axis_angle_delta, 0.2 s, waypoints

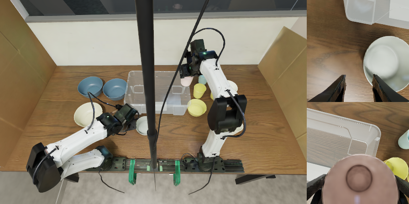R 435 -180 249, 51 13 -85, 23 -97 0, 77. L 191 134 117, 49 -10 -87, 10 -98 17, 34. Camera -190 -15 882, 56 3 -83, 2 -100 -2

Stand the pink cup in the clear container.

right position: 1.9 3.5 -0.5; rotation: 0.15 -0.41 0.90 4.0; gripper: 3.5
left position: -0.4 -1.6 0.0; rotation: -0.63 0.77 0.14 3.7; gripper: 3.4
